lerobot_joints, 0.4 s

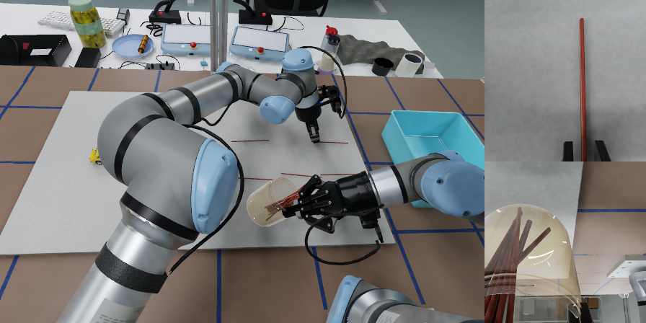R joints 60 -110 144 -82 -41 39, 289 -151 169, -1 87 -50, -100 -1 1, 4. L joints -124 -155 -43 -59 71 56, 635 -322 30, -1 -42 -91, -100 4 0, 18. Camera 4 2 711, 61 -9 -79, -5 -100 7
{"right_j1.pos": 60.4, "right_j2.pos": -109.8, "right_j3.pos": 143.9, "right_j4.pos": -81.6, "right_j5.pos": -40.8, "right_j6.pos": 38.8, "right_grip.pos": 5, "left_j1.pos": -123.8, "left_j2.pos": -154.8, "left_j3.pos": -43.2, "left_j4.pos": -59.0, "left_j5.pos": 71.0, "left_j6.pos": 55.8, "left_grip.pos": 20}

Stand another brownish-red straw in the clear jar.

{"right_j1.pos": 60.4, "right_j2.pos": -109.8, "right_j3.pos": 143.9, "right_j4.pos": -81.6, "right_j5.pos": -40.8, "right_j6.pos": 38.8, "right_grip.pos": 0, "left_j1.pos": -123.9, "left_j2.pos": -155.4, "left_j3.pos": -43.0, "left_j4.pos": -58.6, "left_j5.pos": 71.0, "left_j6.pos": 55.6, "left_grip.pos": 20}
